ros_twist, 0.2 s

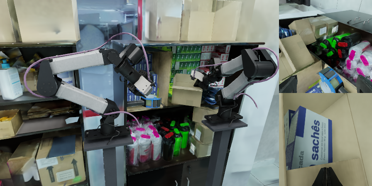R 274 -297 137, 82 20 -54, 55 -55 63, 0. L 32 111 209, 15 -70 -69, -10 69 -72, 61. Camera -695 352 460, 91 -25 -33, -26 -97 1

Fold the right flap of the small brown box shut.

right_twist: {linear: {x: 0.011, y: 0.003, z: -0.034}, angular: {x: -0.02, y: 0.09, z: -0.01}}
right_gripper: {position: 0.000}
left_twist: {linear: {x: 0.000, y: 0.000, z: 0.000}, angular: {x: 0.00, y: 0.00, z: 0.00}}
left_gripper: {position: 0.060}
